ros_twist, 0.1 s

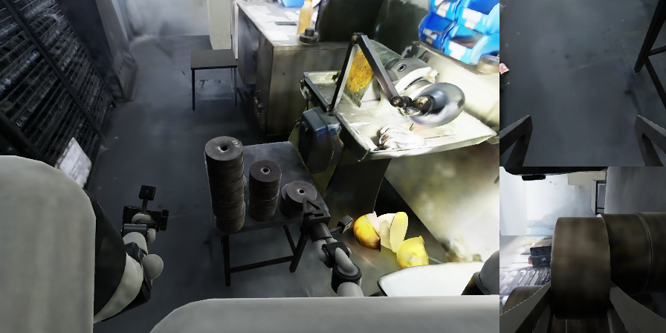R 536 -154 105, 98 18 -5, -4 -1 -100, 41. L 577 361 -1, 75 10 -66, -2 -98 -18, 89. Base. Camera 64 58 723, 72 -5 -69, -3 -100 4

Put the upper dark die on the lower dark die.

right_twist: {linear: {x: -0.011, y: -0.002, z: -0.024}, angular: {x: -0.02, y: 0.09, z: 0.00}}
right_gripper: {position: 0.027}
left_twist: {linear: {x: 0.000, y: 0.000, z: 0.000}, angular: {x: 0.00, y: 0.00, z: 0.00}}
left_gripper: {position: 0.089}
cmd_vel: {linear: {x: 0.000, y: 0.000}, angular: {z: 0.00}}
